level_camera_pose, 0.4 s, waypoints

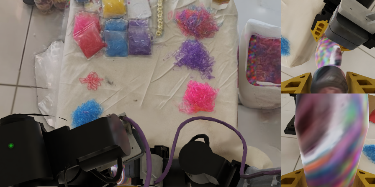R -48 791 94, -95 31 5, 3 -8 100, 47. L -78 682 88, 26 96 7, 47 -7 -88, 38. Camera 1080, -1 95 31, 100 1 0
R488698274405531505503492600047 L480671272526596507547493412038

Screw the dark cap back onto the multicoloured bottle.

R488698273405532503501492600004 L482672272527596507534497406000
